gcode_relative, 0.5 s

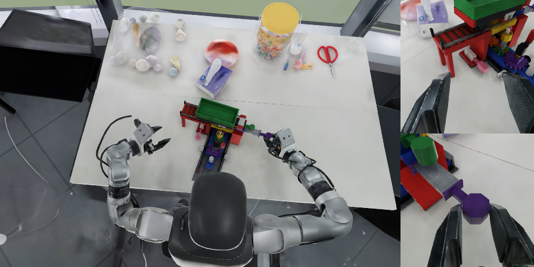R 346 -192 95, 73 47 -49, 54 -84 -1, 24. L 296 177 158, 63 -68 -38, -74 -68 0, 47. Camera -41 37 993, 39 2 -92, 9 -100 2

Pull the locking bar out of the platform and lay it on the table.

T1 G91 G1 X-3.2 Y-12.9 Z0.2 A0.0 B-0.1 C0.1 S9.8
T2 G91 G1 X0.0 Y0.0 Z0.0 A0.0 B0.0 C0.0 S48.0
